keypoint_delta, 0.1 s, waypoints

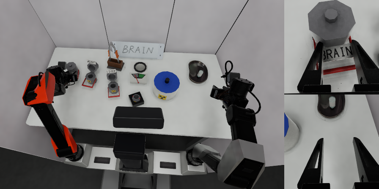R 386 648 387, 10 57 81, 99 0 -12, 41. L -430 837 600, 3 50 87, 100 0 -4, 41. Camera 899, 2 88 48, 100 -2 0

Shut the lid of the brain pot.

R499501499498498503507498501 L500496491493502499502502497
